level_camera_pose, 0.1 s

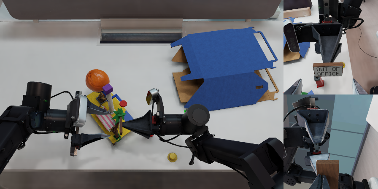R -44 647 311, -99 -11 -5, -11 98 13, 4. L -100 631 306, 96 29 6, 2 13 -99, 61. Camera 867, -1 85 53, 100 1 0
R489662328401489495489598513004 L475658327596529506502513401061

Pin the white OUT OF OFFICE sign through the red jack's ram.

R489662328401489495488598513000 L475658327596529506502513401062
